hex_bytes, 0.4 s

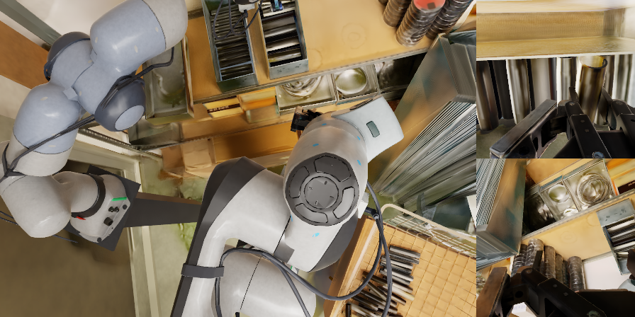R 79 632 173, 16 88 44, -94 1 33, 87. L -52 916 635, -6 97 23, -15 -23 96, 26. Camera 1505, -17 97 16, 99 17 0

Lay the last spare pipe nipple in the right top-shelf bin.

8008008008008008000007FE7F883C800800800FFF
